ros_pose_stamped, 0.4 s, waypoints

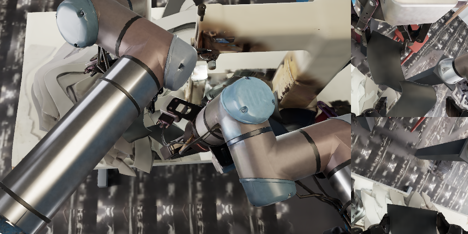R 299 6 251, 5 33 -94, -43 86 28, 71. L 358 110 291, -54 7 -84, -55 73 41, 88. Camera 77 29 1011, 37 -2 -93, -4 -100 0
right_pose: {position: {x: 0.2994, y: 0.0060, z: 0.2506}, orientation: {x: -0.214, y: 0.962, z: 0.160, w: 0.060}}
right_gripper: {position: 0.0707}
left_pose: {position: {x: 0.3585, y: 0.1104, z: 0.2910}, orientation: {x: 0.345, y: -0.894, z: -0.134, w: 0.252}}
left_gripper: {position: 0.0875}

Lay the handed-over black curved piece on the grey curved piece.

right_pose: {position: {x: 0.2995, y: 0.0061, z: 0.2507}, orientation: {x: -0.214, y: 0.962, z: 0.160, w: 0.060}}
right_gripper: {position: 0.0558}
left_pose: {position: {x: 0.3398, y: 0.1150, z: 0.2586}, orientation: {x: 0.337, y: -0.896, z: -0.137, w: 0.254}}
left_gripper: {position: 0.0876}
